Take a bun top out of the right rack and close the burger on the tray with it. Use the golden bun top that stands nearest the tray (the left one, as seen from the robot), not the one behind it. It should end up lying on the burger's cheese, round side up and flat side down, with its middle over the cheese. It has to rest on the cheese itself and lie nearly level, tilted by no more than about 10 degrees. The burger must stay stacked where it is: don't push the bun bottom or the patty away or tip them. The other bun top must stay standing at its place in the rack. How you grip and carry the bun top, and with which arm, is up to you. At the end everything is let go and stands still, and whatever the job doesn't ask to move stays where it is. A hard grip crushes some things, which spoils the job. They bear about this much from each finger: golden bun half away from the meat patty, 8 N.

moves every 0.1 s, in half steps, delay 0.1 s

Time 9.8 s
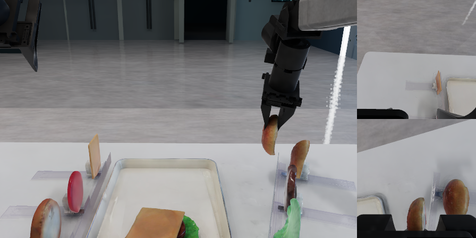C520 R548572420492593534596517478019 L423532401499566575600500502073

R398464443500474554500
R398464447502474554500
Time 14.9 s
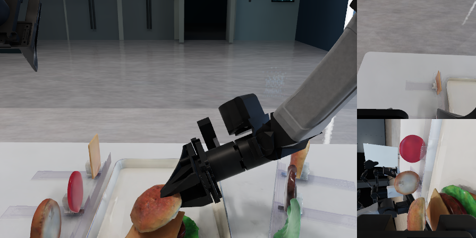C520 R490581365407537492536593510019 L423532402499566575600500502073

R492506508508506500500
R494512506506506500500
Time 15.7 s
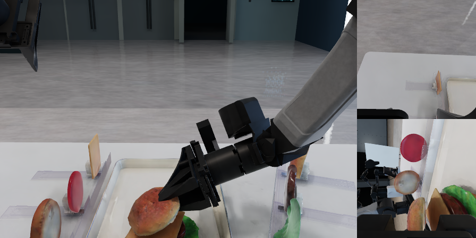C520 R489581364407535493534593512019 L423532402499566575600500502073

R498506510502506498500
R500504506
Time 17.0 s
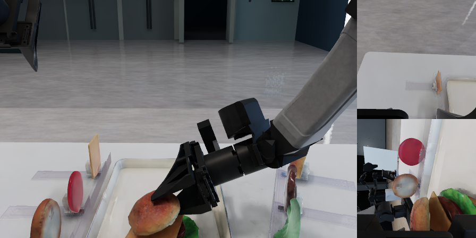C520 R489582365407537497536592512037 L423532402499566575600500502073

R514506499505498484500
R522502501507496482500
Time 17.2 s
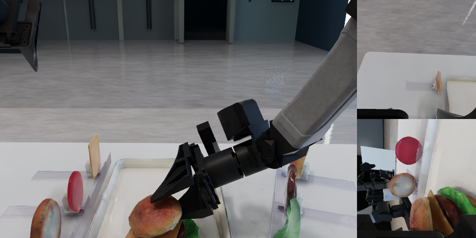C520 R489584365408538496538592512044 L423532402499566575600500502073

R532492505511496480500
R542486508513496479500
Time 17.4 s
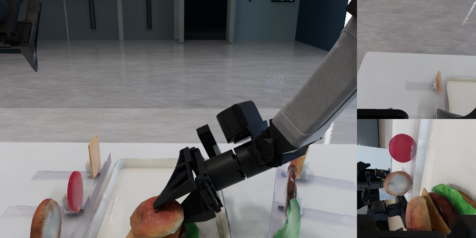C520 R491586364410543495542590512042 L423532402499566575600500502073

R552484504513494475500
R558482509513496473500
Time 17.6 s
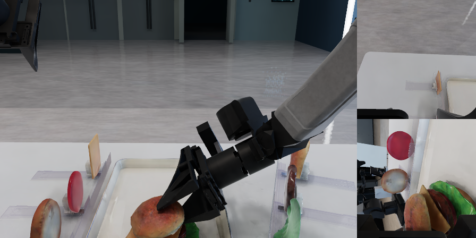C520 R493586363412548495547587515042 L423532402499566575600500502073

R556462508511496480500
R550442506509496488500
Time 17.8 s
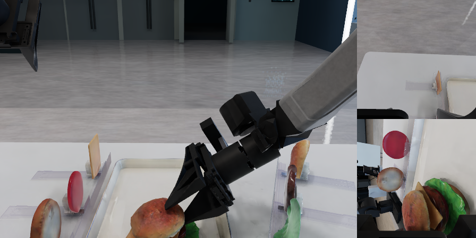C520 R497585364415553495552584517042 L423532402499566575600500502073

R540414506506498494500
R528394503506498498500
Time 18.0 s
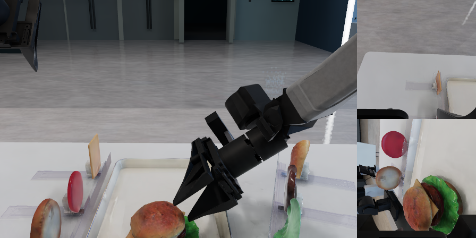C520 R500582364417556495554582518042 L423532402499566575600500502073

R518414501
R514444497
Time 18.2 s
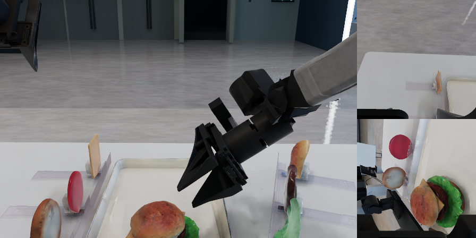C520 R501575365417556497554582520042 L423532402499566575600500502073

R514474495
R514482495
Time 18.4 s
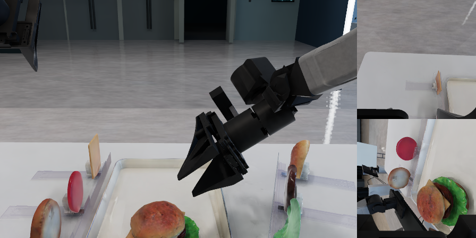C520 R501572365417556497554581520042 L423532402499566575600500502073

R510480500
R508478502
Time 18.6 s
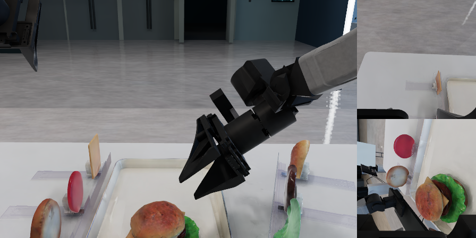C520 R502573364418557496555581519042 L423532402499566575600500502073

R506476504
R502476504504498504500
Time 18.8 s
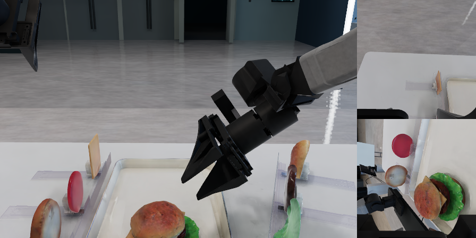C520 R503573364418558496556581518042 L423532402499566575600500502073

R500482502
R498490498
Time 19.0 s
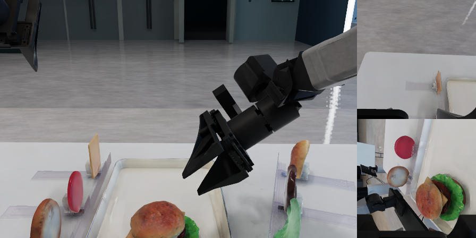C520 R503571365418557497555581520042 L423532402499566575600500502073

R498498496
hold
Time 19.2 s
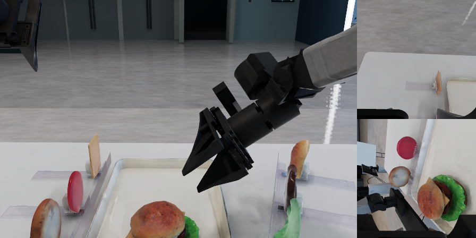C520 R503570365418557496555581520042 L423532402499566575600500502073

hold
hold
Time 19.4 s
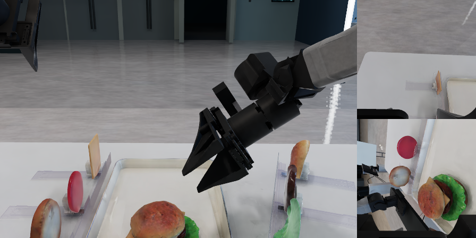C520 R503570365418556496555581520042 L423532402499566575600500502073

hold
hold
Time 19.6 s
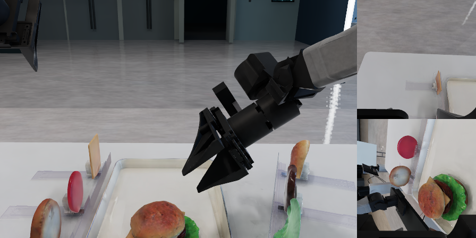C520 R503570365417556496554581520042 L423532402499566575600500502073

hold
hold
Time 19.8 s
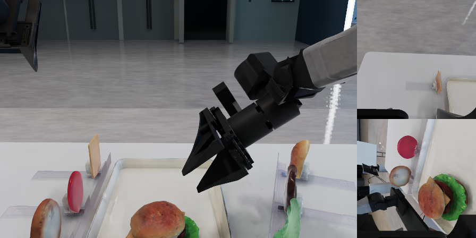C520 R503570365417556496554581520042 L423532402499566575600500502073

hold
hold
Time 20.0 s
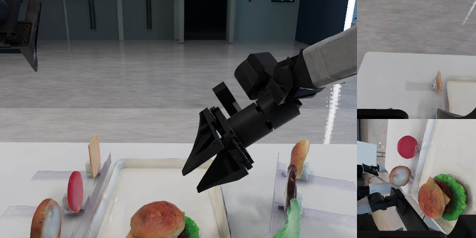C520 R503570365417556496554581520042 L423532402499566575600500502073

hold
hold
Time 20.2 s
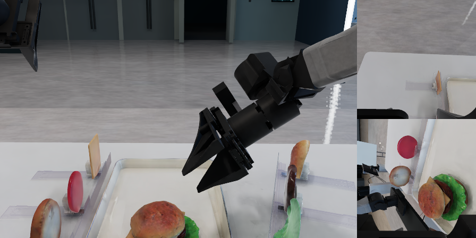C520 R503570365417556496554581520042 L423532402499566575600500502073

hold
hold
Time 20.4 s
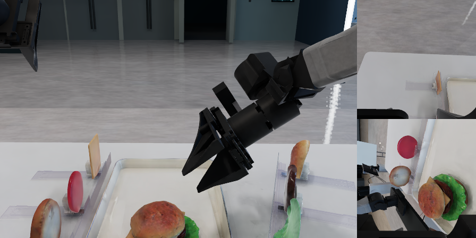C520 R503570365417556496554581520042 L423532402499566575600500502073

done
